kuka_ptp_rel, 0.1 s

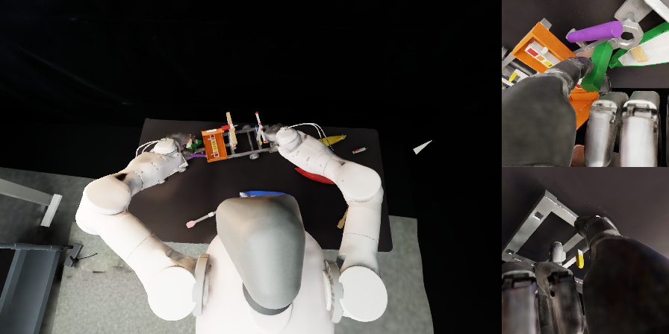R joints 93 -17 -29 62 -83 11 -10, 564 -24 70, -4 2 -100, -96 -29 3, 29, tips -43 -79 193, -40 -118 197, -20 -80 98, 0 -81 92, 18 -88 81. L joints 110 -52 -53 83 -60 -9 -12, 529 314 96, 5 -24 -97, 95 31 -3, 12, tips -38 85 188, -37 111 193, -16 79 100, 3 80 94, 21 85 83. Camera 67 45 1156, 34 1 -94, 4 -100 0

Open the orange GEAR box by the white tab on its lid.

R: PTP_REL {A1 0.01, A2 0.06, A3 0.03, A4 0.01, A5 0.03, A6 0.04, A7 -0.06}
R: GRIP(29.5)
L: PTP_REL {A1 0.14, A2 -0.15, A3 -0.07, A4 0.29, A5 -0.03, A6 -0.03, A7 -0.24}
L: GRIP(0.0)
